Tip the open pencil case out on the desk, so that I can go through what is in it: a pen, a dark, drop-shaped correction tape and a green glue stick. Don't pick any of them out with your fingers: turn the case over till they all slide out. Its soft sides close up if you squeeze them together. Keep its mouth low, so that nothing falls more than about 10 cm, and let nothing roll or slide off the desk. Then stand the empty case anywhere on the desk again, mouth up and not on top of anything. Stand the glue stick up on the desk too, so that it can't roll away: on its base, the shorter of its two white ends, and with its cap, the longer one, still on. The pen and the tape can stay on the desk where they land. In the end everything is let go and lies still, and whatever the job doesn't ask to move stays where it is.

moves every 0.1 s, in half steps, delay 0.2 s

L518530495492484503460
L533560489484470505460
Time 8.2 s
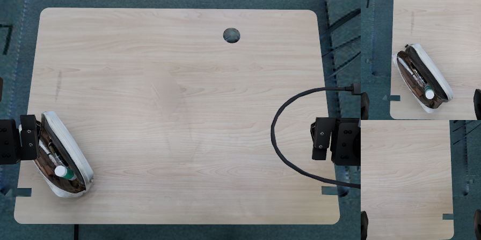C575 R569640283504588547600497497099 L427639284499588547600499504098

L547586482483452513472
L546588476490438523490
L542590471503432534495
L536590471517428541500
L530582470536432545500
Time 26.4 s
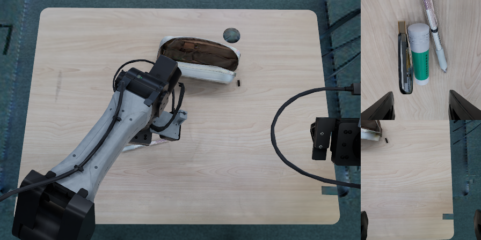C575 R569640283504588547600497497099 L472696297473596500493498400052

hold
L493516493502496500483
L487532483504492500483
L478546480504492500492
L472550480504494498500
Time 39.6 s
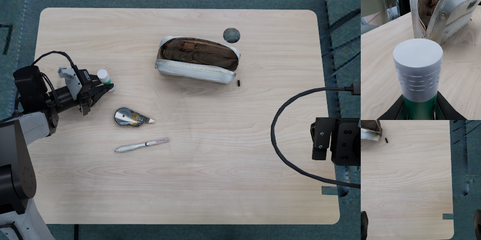C575 R569640283504588547600497497099 L455706332585524547548499413024

L500508500
L500508500496498500490
L500508500
L500508500498500502540
L500506500498500502540
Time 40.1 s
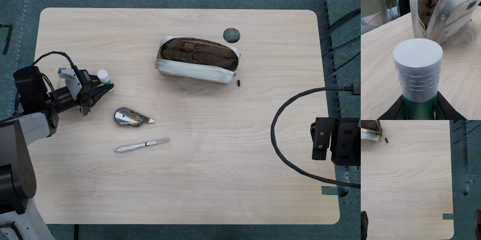C575 R569640283504588547600497497099 L455706332585524547549499413024

L498496504504500502531
L499470514514502501509
L499470514512502501500
L501474510508502501500
L501474508508502501500
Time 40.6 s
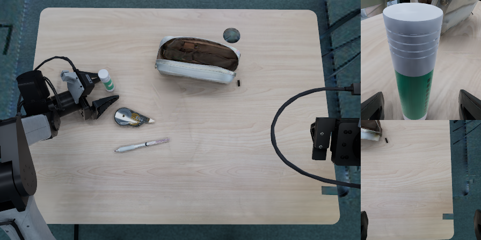C575 R569640283504588547600497497099 L455711330584527547550494414070

L501474510508502501500
L484462499508502499500
L465448489506502500500
L454424482510502501500
L451402484518504503500
L463392489522506504500
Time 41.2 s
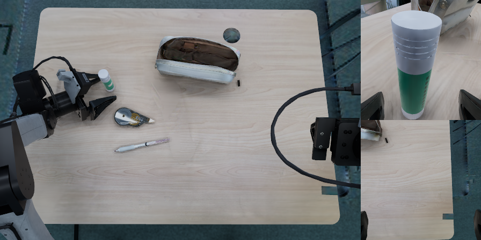C575 R569640283504588547600497497099 L452707328584528547551488415070

L471390492522506504500
L484422495520506504500
L490454499518504503500
L496480500512504501500
L498490498508504499500
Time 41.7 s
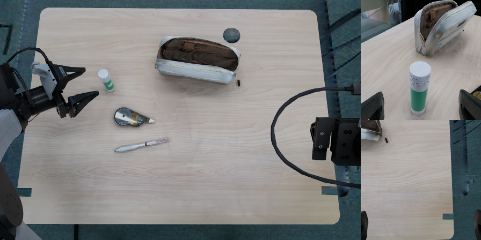C575 R569640283504588547600497497099 L446691327584527547550494414070

L498490498508502499500
L498490498506502500500
L498492498
L498492498
L498494500
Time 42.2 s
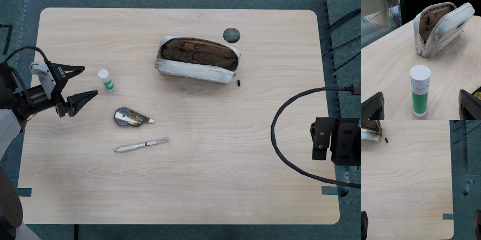C575 R569640283504588547600497497099 L446691327584526547549496413070

L500494500
L500496500
L500496500
hold
hold
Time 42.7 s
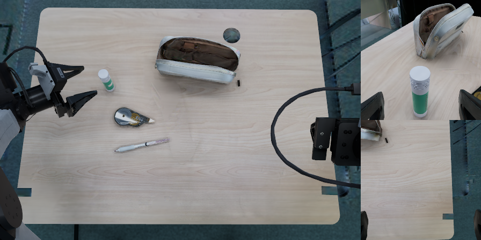C575 R569640283504588547600497497099 L446690326585525547549497413070

hold
hold
hold
hold
hold
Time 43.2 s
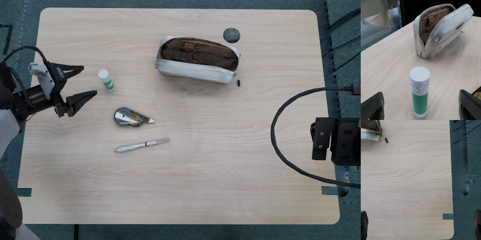C575 R569640283504588547600497497099 L446690326585525547549497413070

hold
hold
hold
hold
hold
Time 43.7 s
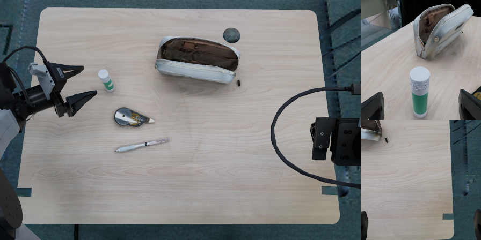C575 R569640283504588547600497497099 L446690326585525547549497413070

hold
hold
hold
hold
hold
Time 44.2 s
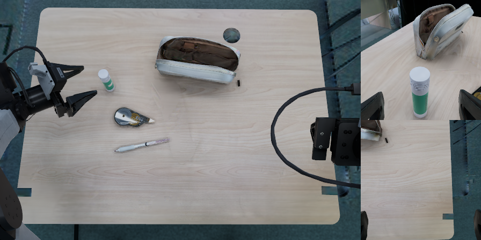C575 R569640283504588547600497497099 L446690326585525547549497413070

done
